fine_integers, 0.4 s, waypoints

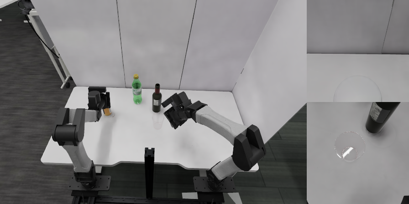R 271 -123 158, 46 31 -83, 66 -74 9, 45. L 465 306 108, 93 0 -37, 0 -100 0, 49. Camera -290 5 968, 66 -1 -75, 1 -100 2
27115,-12335,15829,-26889,-10726,-8631,4468,46457,30574,10799,-25966,46,-17667,4895

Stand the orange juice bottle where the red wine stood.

27291,-12559,16059,-26932,-10666,-8669,4632,46457,30574,10799,-25917,87,-17618,3161
